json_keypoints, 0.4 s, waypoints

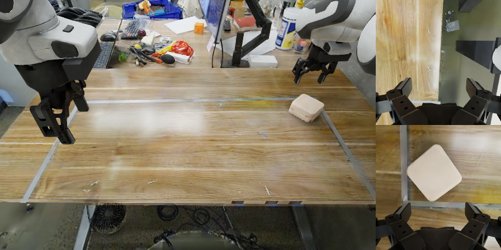R 731 -440 122, 0 0 -100, -6 100 0, 85. L 326 251 311, -1 -1 -100, -100 -2 1, 85. Camera 13 26 626, 70 0 -72, 0 -100 -1
{"right": {"points": [731.0, -439.3, 242.3, 733.9, -492.1, 122.5, 727.9, -387.4, 122.1]}, "left": {"points": [327.9, 252.0, 430.6, 274.0, 249.6, 311.2, 378.9, 252.2, 310.0]}}

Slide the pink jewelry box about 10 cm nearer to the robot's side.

{"right": {"points": [756.2, -450.4, 211.1, 758.2, -494.1, 90.9, 754.1, -406.0, 91.2]}}
